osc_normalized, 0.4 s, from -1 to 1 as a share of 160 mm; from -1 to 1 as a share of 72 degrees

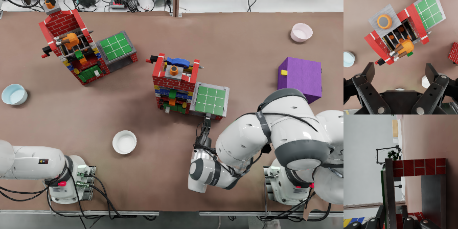R 252 -142 103, 98 -20 -9, -9 2 -100, 30. L 546 501 492, 0 -4 -100, -5 -100 4, 88. Camera -68 31 1063, 32 0 -95, 1 -100 0

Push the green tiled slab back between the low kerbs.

[0.040, -0.010, -0.007, 0.000, 0.000, 0.000, 0.31, 0.000, 0.000, 0.000, 0.000, 0.000, 0.000, -1.00]
